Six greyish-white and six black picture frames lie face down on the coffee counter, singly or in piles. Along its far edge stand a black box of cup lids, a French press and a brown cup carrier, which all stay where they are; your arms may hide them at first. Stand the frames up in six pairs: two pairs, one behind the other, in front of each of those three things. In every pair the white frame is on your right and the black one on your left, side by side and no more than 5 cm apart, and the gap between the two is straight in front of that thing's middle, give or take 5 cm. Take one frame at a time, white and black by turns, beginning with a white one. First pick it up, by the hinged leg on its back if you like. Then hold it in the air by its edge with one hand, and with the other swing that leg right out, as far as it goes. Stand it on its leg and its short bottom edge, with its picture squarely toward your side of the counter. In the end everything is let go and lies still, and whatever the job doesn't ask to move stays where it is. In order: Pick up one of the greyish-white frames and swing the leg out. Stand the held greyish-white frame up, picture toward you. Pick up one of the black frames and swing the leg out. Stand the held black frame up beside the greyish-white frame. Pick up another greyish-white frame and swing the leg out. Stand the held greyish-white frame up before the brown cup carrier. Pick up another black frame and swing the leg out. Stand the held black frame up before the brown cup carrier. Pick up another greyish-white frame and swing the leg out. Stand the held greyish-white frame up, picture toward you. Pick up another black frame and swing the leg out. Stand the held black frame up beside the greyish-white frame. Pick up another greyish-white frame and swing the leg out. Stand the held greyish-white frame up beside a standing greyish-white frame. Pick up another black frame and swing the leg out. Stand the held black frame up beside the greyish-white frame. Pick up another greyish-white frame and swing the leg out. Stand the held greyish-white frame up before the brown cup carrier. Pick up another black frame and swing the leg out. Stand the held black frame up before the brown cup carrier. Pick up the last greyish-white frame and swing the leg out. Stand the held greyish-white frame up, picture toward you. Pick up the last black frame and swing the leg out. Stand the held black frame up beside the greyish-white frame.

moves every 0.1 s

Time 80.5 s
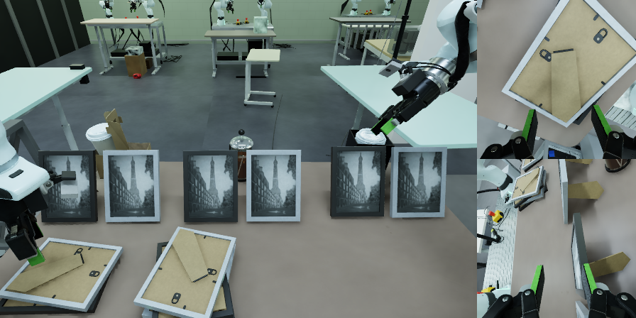C533 R593590418429562467504551586052e622531326 L395624348501600500554500416072e385523234

R500504501
R501504501
R500502501
R500502501
R500502501
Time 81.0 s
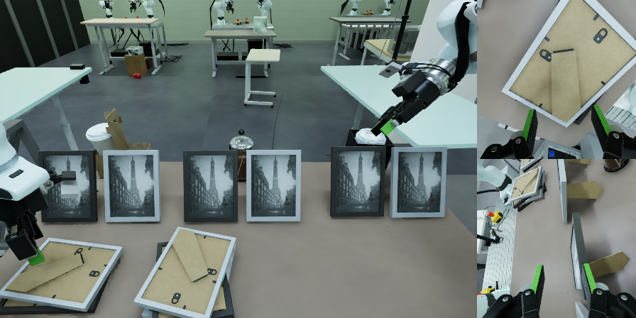C533 R593591418428562468505551586052e622530325 L395624348501600500554500416072e385523234

hold
hold
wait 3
L501505500
L502511500
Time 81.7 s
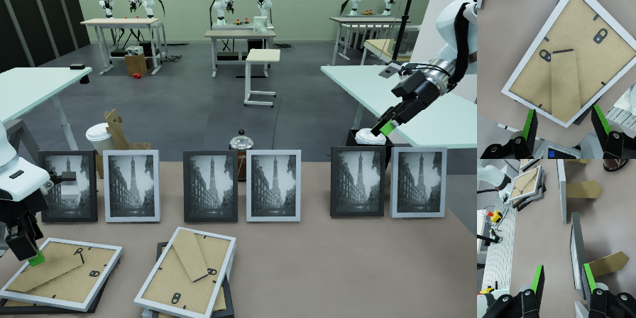C533 R593591418429562468505551586052e621530325 L396625348501600500554500416072e385523235

L503524499
L503533499501500500500
L503534500
L502530500
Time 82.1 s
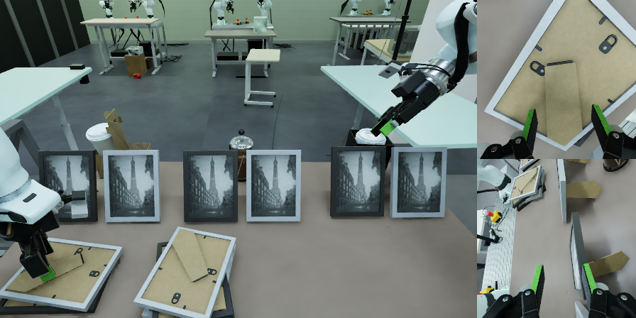C533 R593591418429562468505551586052e621530325 L397637347501600501554500416072e386520239

L500518501
L499510501
L499502501
hold
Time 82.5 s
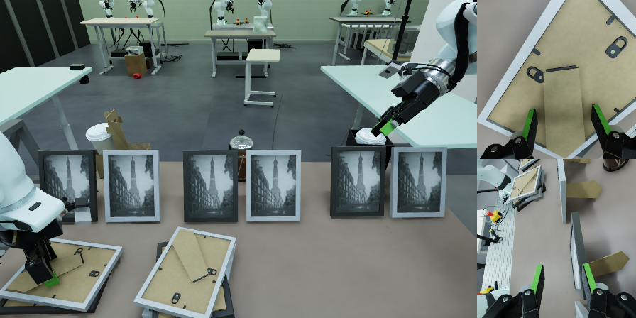C533 R594591418429562468505551586052e621530325 L397640347501600501554500416072e387518243

L499501501501500501460
L499501501501500501460
L500501500500500500460
L499500499500500500460
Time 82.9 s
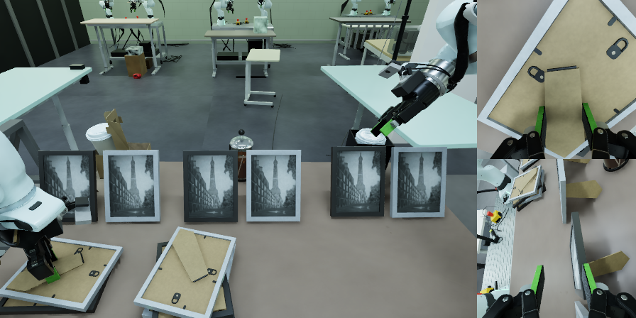C533 R594591418429562468505551586052e621530325 L397640348500600502554501416049e387519242

L499500498500500499460
L499497498501500498460e492506491
L496486496503500495460e487517472
L494476494506501492490
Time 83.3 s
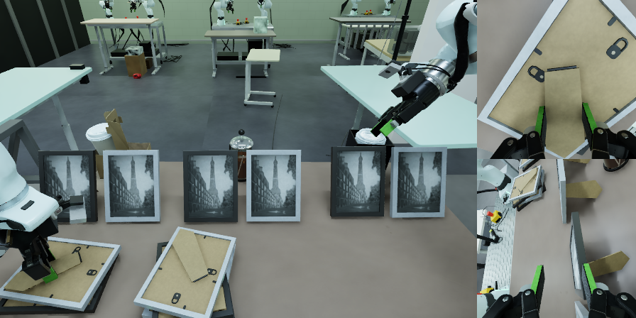C533 R594591418429562468505551586052e621530325 L396637347505600505554501416048e385523236

L488462490508501489490
R499499500 L483457486509500487490
R492496498 L487451486509499486490
R484493496499501500500 L492451488507498487490
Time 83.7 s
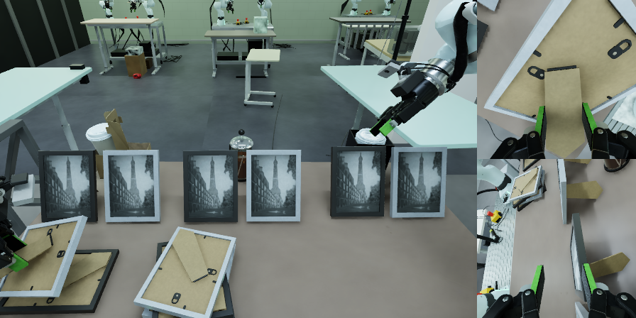C533 R592590417429562467505551586052e621529324 L391620342522596518556503417048e382540214

R472487493499503500500 L514456496503495490490
R466484491499504500500 L530459505499492492490
R462481489499505500500 L552465513496489494490
R462481488499505500500 L560467517494487495490
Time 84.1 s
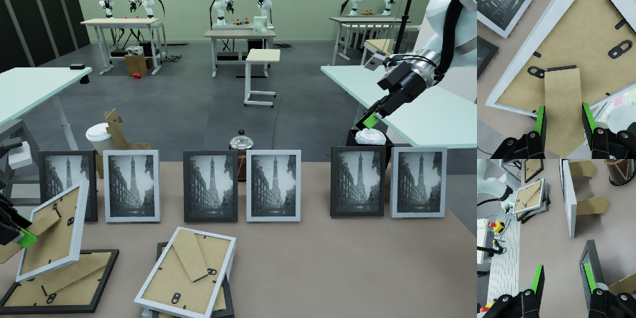C533 R578583414427562470510552585052e617524317 L405605344530593520567494426048e381543212

R462482488499505500500 L564471519494486495490
R462481488499505500500 L564473520494485494490
R462481488499505500500 L564476519495485493490
R463480487499505501500 L565478519495485493490
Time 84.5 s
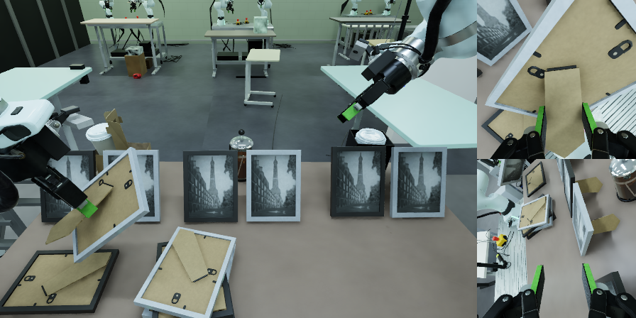C533 R562575409426562474515553583052e614519308 L431595352534592519580482443048e380532223

R464480485499506501500 L567480520496485492490
R464480485499506500500 L567482520496485492490
R464481483499506500500 L567484520497485491490
R463482483498507501500 L567485520497485491490
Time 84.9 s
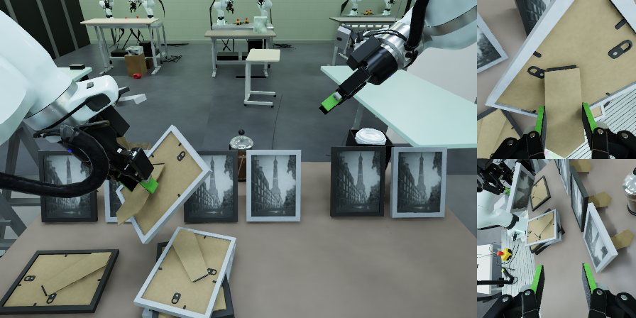C533 R548567403424561479522554581052e612514298 L458590360540589522588470464048e385522237

R465484482498508501500 L568486520498485491490
R465485480498507501500 L568487520498485492490
R464488478498508501500 L566488519499485491490
R464492478497508501500 L562489519500486491490
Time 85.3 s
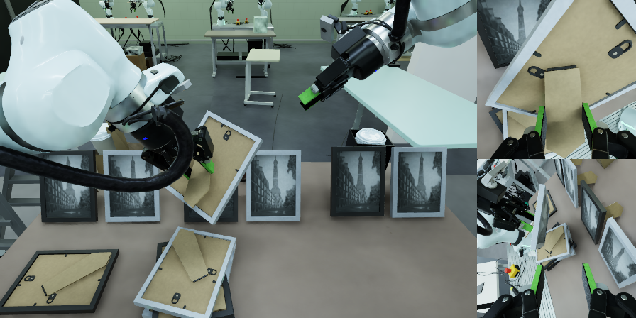C533 R533561395421560486529557577052e611511288 L485586369545585529589458485048e394514249

R470498479498508501500 L547491514500490493490
R474499481498507501500 L535492510500493495490
R485501488499505501500 L517493505500496497490
R491501493 L507494502
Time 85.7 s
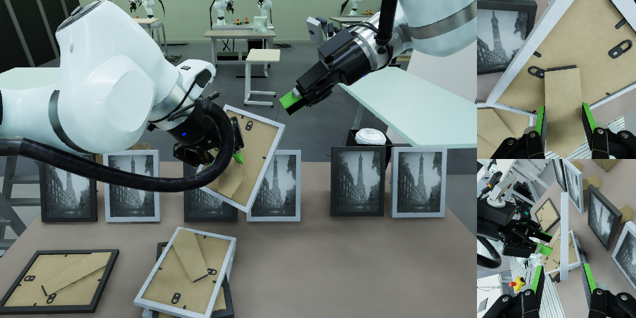C533 R524560388420559491535559573052e611510280 L496584372547582533588453493048e401512256

R497501498 L501496499
L501496500
L502496499
L502496499
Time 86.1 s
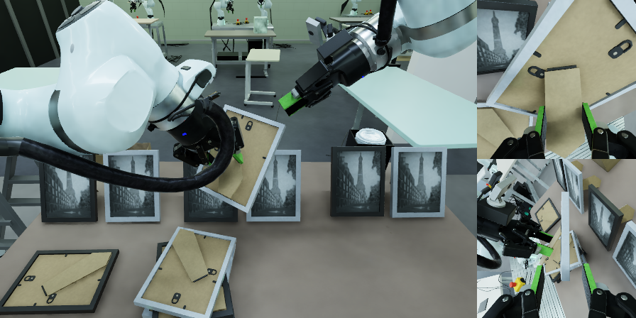C533 R524561388420559491535559573052e611510280 L496584372547582533588453493048e401512256

L502496499
L501497499
hold
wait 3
R496503500499501500500
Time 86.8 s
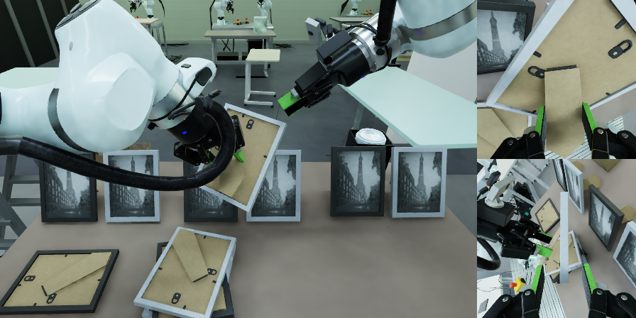C533 R523561388419559491535559573052e611510280 L497583372547582533588453493048e401512255

R492507500
R483514499499502500500
R478518499498502500500
R479518499
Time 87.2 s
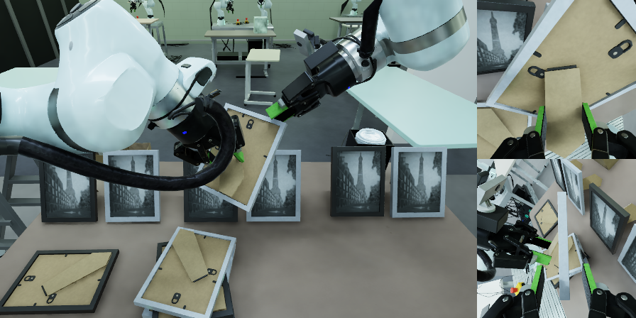C533 R517567387419559491537561570052e610510281 L497583372547582533588453493048e401512255

R484513500499501500500
R492506501500501500460
R496502500500501500460
R499500500500500500460
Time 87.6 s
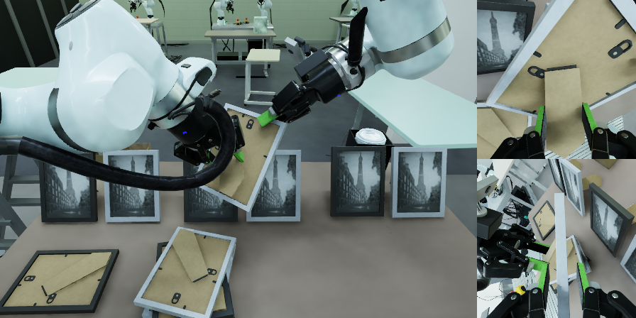C533 R513569387419559492538561569034e609511282 L497583372547582533588453493048e401512255

R500500500500500500461
R500500500500500500471
R500500500500500500481
R500500500500500500485 L499499500497502501490
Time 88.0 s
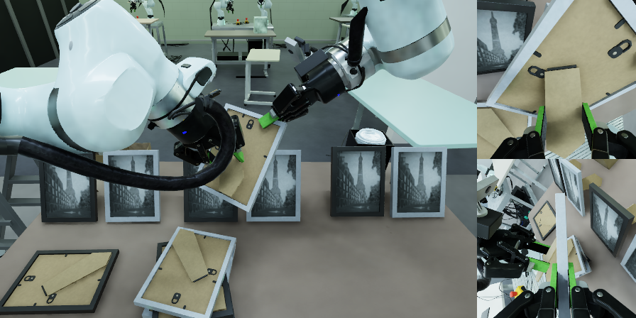C533 R513569387419559492538561569014e609511282 L497583372547582533588453493048e401512256

R500500500500500500485 L498497499493504501490
R500500500500500500485 L496493499486508501490
L495490499481511501490
L494488501477513501490
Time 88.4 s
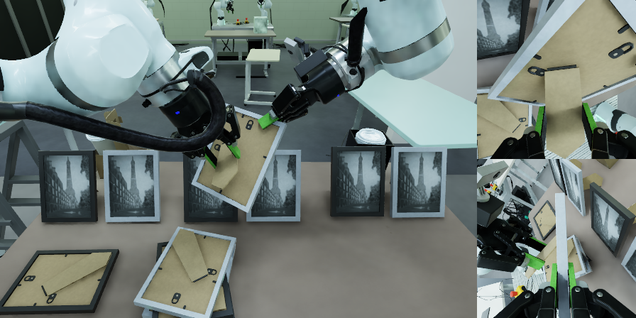C533 R513569387419558492538561569014e609511282 L495580371548587509587452492048e403511263

L493487502475514501490
L494488503475514501490
L493488504476513501490
L495491504483510501490
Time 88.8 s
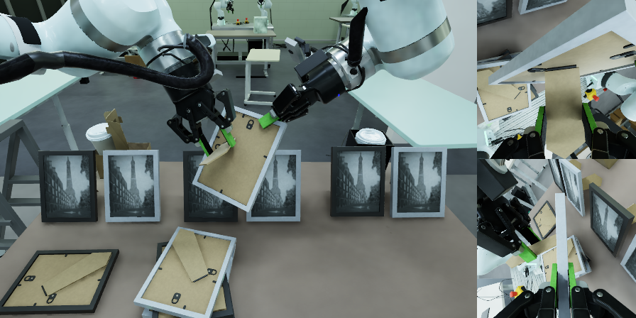C533 R513569387419559492538561569014e609511282 L492575372546584471586450492048e412511280

L496493503487507501490
L497497502494503501490
L498499501497502500490
L499501501499500500524
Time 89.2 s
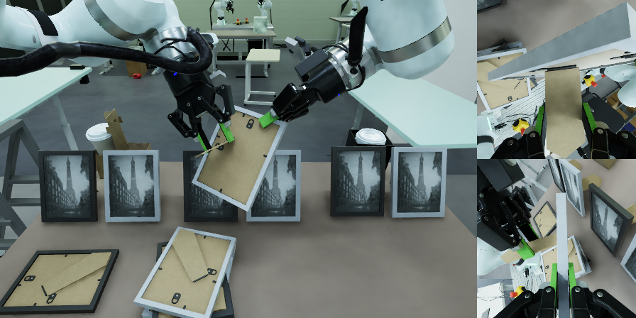C533 R513569387419558492538561569014e609511282 L491574372544581462586450492048e416512287

L499501500499500500524
L498497500500500500524
L495494500500500501517
R502498500498501499490 L489486497500500501507
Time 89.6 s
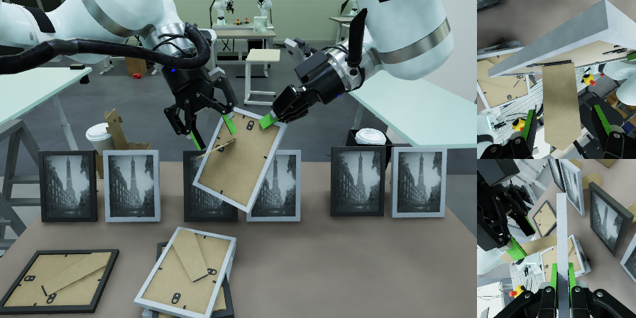C533 R514570387420559492538561569014e609511282 L491571372545581462586449492072e415512287

R505499499497502498490 L484480496
R518503497490505491490 L484479496
R529505494484509486490 L487483497
R543507492479514479490 L494494499
